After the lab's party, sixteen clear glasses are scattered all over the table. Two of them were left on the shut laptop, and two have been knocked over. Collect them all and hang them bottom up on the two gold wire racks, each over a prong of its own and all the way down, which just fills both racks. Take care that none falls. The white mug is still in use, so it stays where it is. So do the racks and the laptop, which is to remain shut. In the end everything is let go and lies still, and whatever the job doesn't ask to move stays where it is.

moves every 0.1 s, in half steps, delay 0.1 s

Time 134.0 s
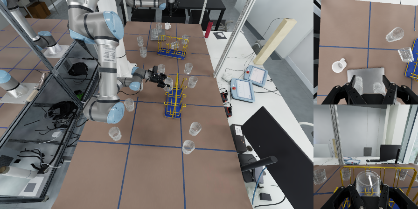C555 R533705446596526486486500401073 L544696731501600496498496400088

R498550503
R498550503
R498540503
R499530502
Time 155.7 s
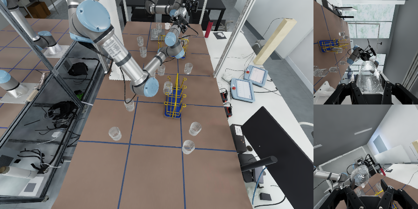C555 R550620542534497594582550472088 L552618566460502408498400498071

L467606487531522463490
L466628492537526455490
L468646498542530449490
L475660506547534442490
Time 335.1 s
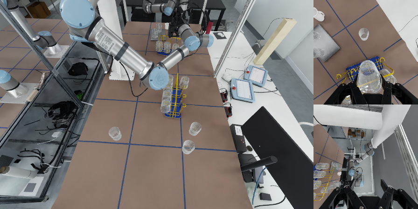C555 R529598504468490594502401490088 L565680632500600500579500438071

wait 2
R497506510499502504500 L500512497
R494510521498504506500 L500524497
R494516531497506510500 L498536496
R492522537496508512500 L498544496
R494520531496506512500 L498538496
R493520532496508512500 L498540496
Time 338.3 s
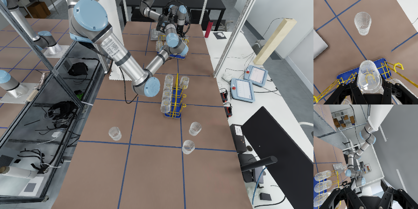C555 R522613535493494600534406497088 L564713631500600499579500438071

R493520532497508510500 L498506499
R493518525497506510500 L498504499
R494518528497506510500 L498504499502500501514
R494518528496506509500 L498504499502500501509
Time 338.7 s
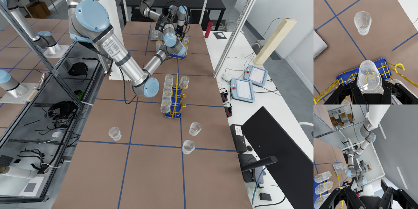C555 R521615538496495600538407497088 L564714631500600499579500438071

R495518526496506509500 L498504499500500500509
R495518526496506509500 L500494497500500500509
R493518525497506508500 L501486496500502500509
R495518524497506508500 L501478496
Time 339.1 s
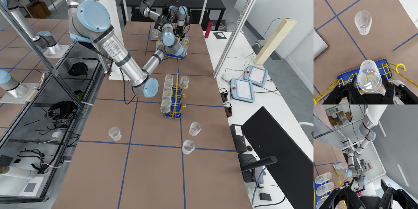C555 R520617542499497600542409497088 L564715632499600500579500438081

R494516521497506508500 L501474496
R495516519497504508500 L501472498
R495514519497504508500 L503474500
R497514518498504506500 L503476500
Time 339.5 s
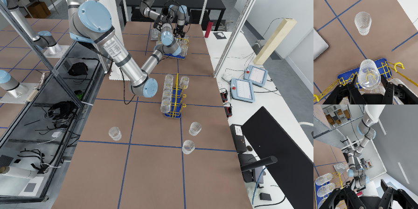C555 R519618544501498600544410498088 L564713631499600500578501438080

R496512515498504506500 L503478500
R497512513499504504500 L503478500
R496510512 L501480498
R497510510499502504500 L501482498
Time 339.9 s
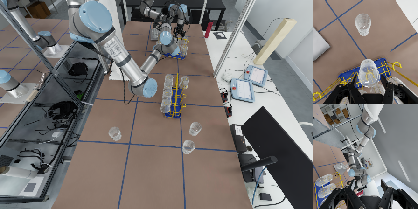C555 R519619546503498600546411497088 L564710631499600500578501438080

R497510510 L501482498
R498510509 L503484500
R498508509499502504500 L503484500
R498508509 L503486500
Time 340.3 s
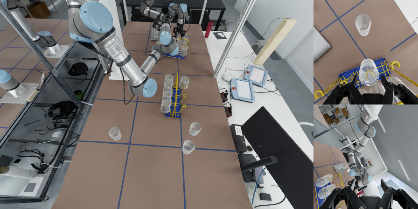C555 R519620547503499600547412497088 L564709631499600500578501438080

R498508509 L503486500
R497506508498502503500 L503486500
R497506508 L501486498
R497506508 L501486498
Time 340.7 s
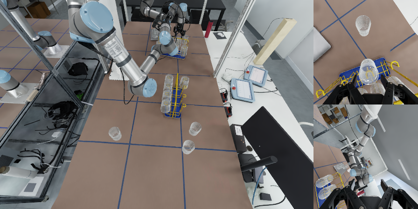C555 R518621548504499600548412497088 L564708631499600500578501438080

R497508508498502503500 L501486498
R500508507 L503486500
R500508507 L503486500
R498508506 L503488500
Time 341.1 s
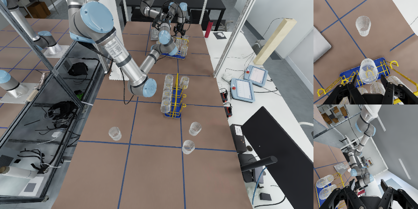C555 R518621549505500600549413498088 L564707631499600500578501438080

R499506504 L503490500
R499504502 L501492498
L501494498
L501494498
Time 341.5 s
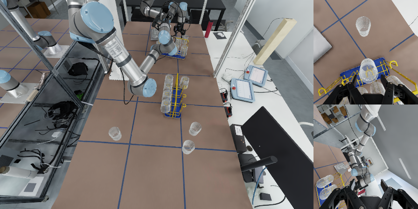C555 R518621550505500600550413498088 L564706631499600500578501438080

L501496498
hold
hold
hold
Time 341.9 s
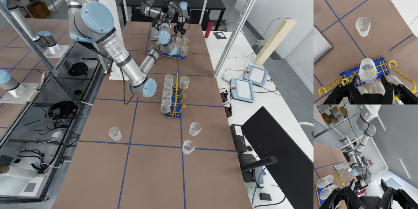C555 R518621550505500600550413498088 L564705631499600500578500438080

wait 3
L514510518501492498500
L548534569500472497500
L589564641499444494500
L619592720499418492500
L600580695498428493500
L596588733498418493500
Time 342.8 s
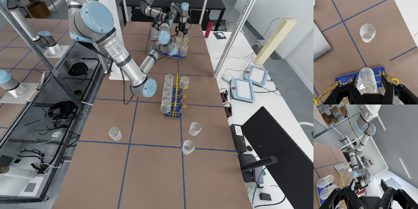C555 R518622550505500600550413498088 L573711644502600500588498453080

L580582738498420493500
L556564689496436495500
L540552662498448496500
L521534607498466496500
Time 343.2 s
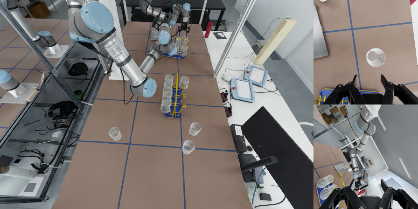C555 R518622550505500600550413498088 L584721670505600500598495483080

L509520567498480499500
L504512538500488500500
L500506523500494500500
L499504512
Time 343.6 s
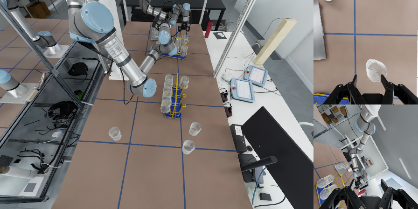C555 R518622550505500600550413498088 L586724679506600499600494493080

L498504509
L498502506
L498502503
hold
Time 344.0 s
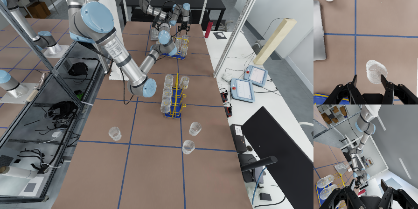C555 R518622550505500600550413498088 L586724680506600500600494495080

hold
hold
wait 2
L501512498500500500460
L500524500500500500460
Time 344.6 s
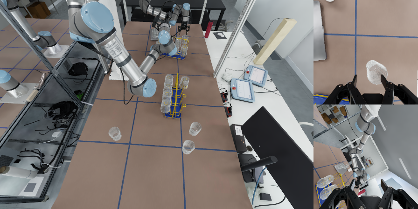C555 R518622550505500600550413498088 L586724681506600500600494495080

L497536500500500500460
L497544500
L497548500500500500462
L497546500500500500477
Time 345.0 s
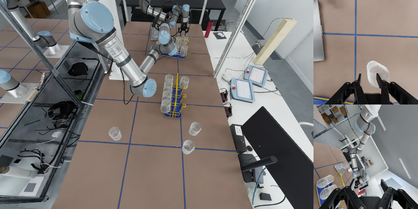C555 R518622550505500600550413498088 L585728681506600500600494495047

L498534499500500500460
L500522497500500500460
L501510498500500500466
L502504497500500500470
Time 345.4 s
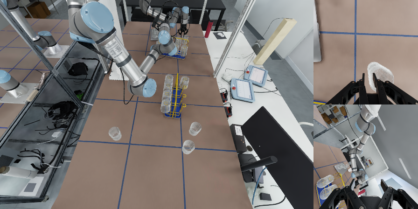C555 R518622550505500600550413498088 L585732681506600500600494495025

L502488497500500500481
L502476497500500500493
L501466496500500500494
L504454495500502500494
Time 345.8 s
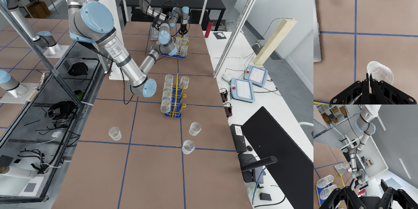C555 R518622550505500600550413498088 L585732681506600500600494495006

L501454498500500500494
L503452500
L503452500
L503450500
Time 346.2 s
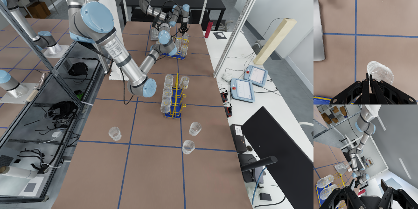C555 R518622550505500600550413498088 L585726681506600500600494495006

L503450500
L501452498
L501464498
L501476498
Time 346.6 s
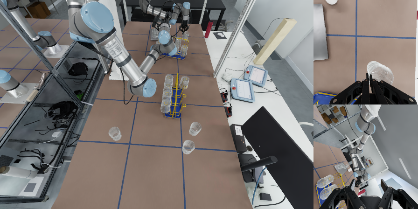C555 R518622550505500600550413498088 L585720680506600500600494495006

L500486500
L502492501
L502496501
hold
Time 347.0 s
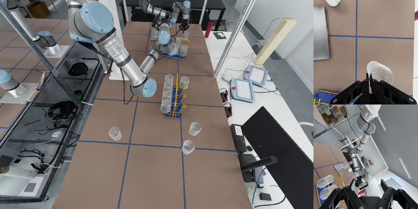C555 R518622550505500600550413498088 L586718680506600500600494495006

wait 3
L502500494498502499494
L508498483498508496494
L517490465494516491494
L526482439492526484494
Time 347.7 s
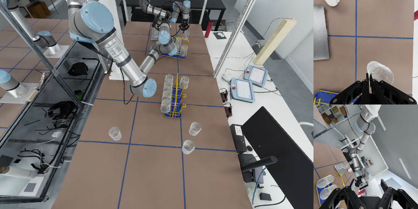C555 R518622550505500600550413498088 L586717680506600500600493494006

L535472411489538479494
L543458382486550472494
L548446355484560465494
L547432330482570458494
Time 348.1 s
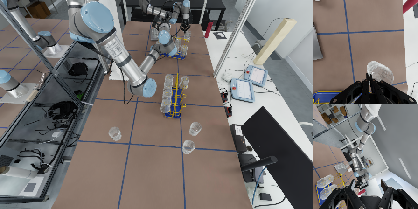C555 R518622550505500600550413498088 L590715671514599494597485481006

L543418306479578451494
L533402286476584446494
L520386271473590439494
L501370259471594435494
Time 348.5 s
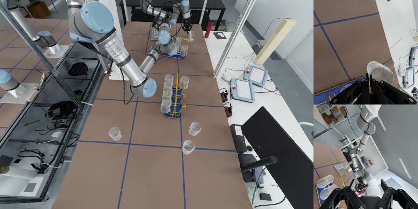C555 R518622550505500600550413498088 L595706650528594479582465455006

L494396311479572449494
L476386308477574445494
L457376303475578441494
L433356288470586434494
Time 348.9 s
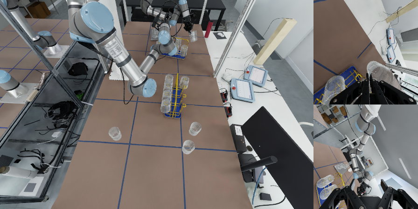C555 R518622550505500600550413498088 L596694628538584461556445438006

L441382331476570446494
L419370330474572442494
L398362334470574437494
L373346330466580429494
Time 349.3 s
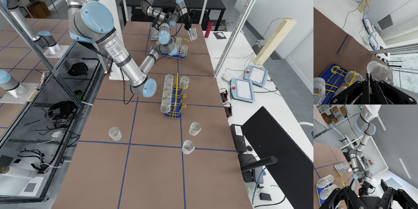C555 R518622550505500600550413498088 L590679605541568440520429432006

L394374366471564442494
L378370373468566440494
L364368385466566439494
L343360392461570432494
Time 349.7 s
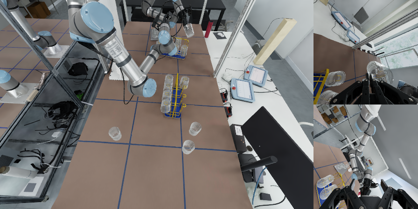C555 R518622550505500600550413498088 L577662587535550421481421442006

L327358403459570428494
L320362420456568429494
L321372438457564432494
L329386457457558437494
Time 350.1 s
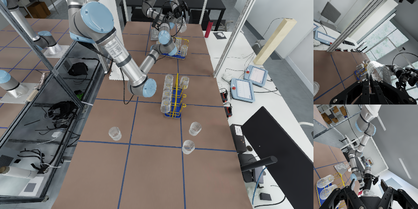C555 R518622550505500600550413498088 L556644574519525405441425468006

L342402472460552444494
L361418484465546450494
L382432493469538458494
L404448497474530468494
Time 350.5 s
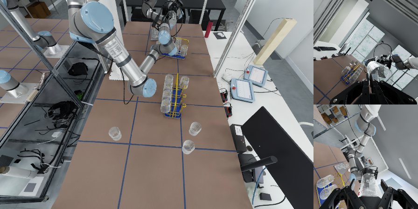C555 R518622550505500600550413498088 L539633570503508400422438493006

L430462499480522477494
L456476499487514485494
L474486498492508491494
L485492496496504495494
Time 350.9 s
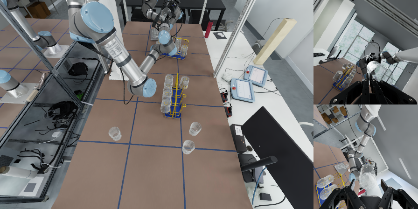C555 R518622550505500600550413498088 L528627570491498400415449509006

L492496497
L495496496
L497498498
hold
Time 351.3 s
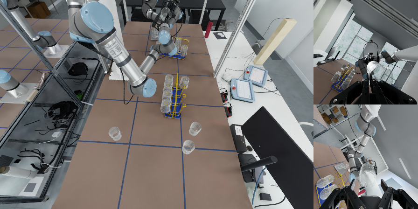C555 R518622550505500600550413498088 L527626570490497401414450510006

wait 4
R500500510 L500502490
R501500518 L500502480
R501500526 L499502472
R500500530 L500502467
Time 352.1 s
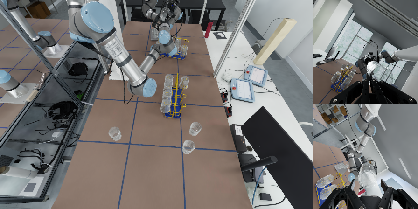C555 R518622551505500600550413498088 L527626569489498401414450510006

R500500530 L501500466
R500500523 L502500474
R501500516 L502500484
R498500509 L502502491
